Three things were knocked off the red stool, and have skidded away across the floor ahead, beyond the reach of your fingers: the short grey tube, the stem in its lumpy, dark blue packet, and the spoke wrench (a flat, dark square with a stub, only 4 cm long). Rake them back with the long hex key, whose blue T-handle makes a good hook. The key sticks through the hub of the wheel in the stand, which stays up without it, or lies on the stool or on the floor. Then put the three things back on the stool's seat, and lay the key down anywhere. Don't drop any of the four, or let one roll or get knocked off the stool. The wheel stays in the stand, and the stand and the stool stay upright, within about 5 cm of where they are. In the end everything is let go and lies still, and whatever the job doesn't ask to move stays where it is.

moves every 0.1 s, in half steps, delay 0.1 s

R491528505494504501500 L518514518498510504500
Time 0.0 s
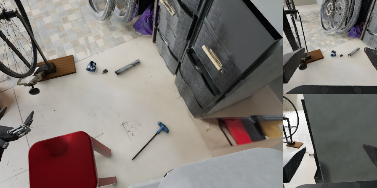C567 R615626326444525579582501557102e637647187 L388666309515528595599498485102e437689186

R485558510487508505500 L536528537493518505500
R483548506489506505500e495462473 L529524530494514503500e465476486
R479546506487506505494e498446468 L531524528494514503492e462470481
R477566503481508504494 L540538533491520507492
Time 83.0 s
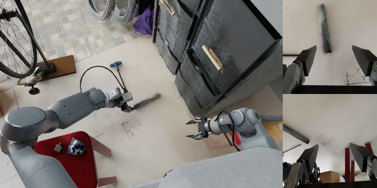C567 R552740301447585505491501400059e624681212 L489765347556580522539498408063e413639277

L535544524503490494500
L525536523502490496500
L512522514500494498500
L513518510500496498500
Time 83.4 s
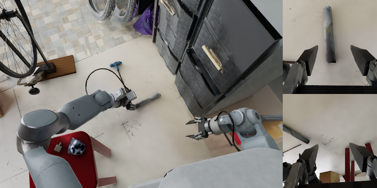C567 R552740301447585505491501400059e624681212 L494771351557578526544498410059e418646278

L513518512502496498500
L515518508502496498500
L511514507
L511512507500498498500
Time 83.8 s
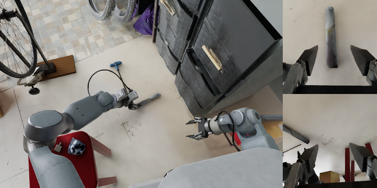C567 R552740301447585505491501400059e624681212 L496775353557577529547499412059e421650278

L511510507
L509512505500498500500
L509510505500496500500
L508508503
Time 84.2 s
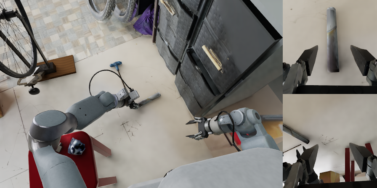C567 R552740301447585505491501400059e624681212 L498776355557577530548499412059e422652279

L504506500
L502504498
L504502498
L504502497
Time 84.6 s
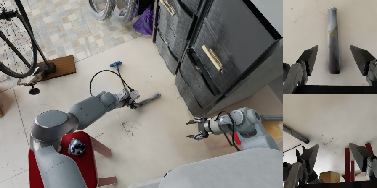C567 R552740301447585505491501400059e624681212 L498777355557577530549499413059e423652279

L504502498
hold
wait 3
L515524508
L528546518
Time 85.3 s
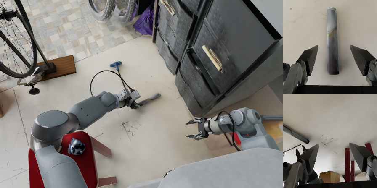C567 R552740301447585505491501400059e624681212 L499779356556577530549499413059e425654279

L523536511
L510532513
L512532518
L521530513
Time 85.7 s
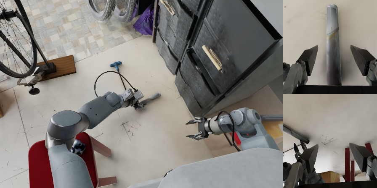C567 R552740301447585505491501400059e624681212 L505786358557577530548498412059e433660281

L511524511e529532491
L503516510e517524490
L505514507
L505512507
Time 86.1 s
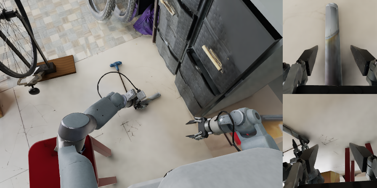C567 R552740301447585505491501400059e624681212 L507790360557577530549498413059e439665280

L507512505
L505510507
L505510505
L505510505
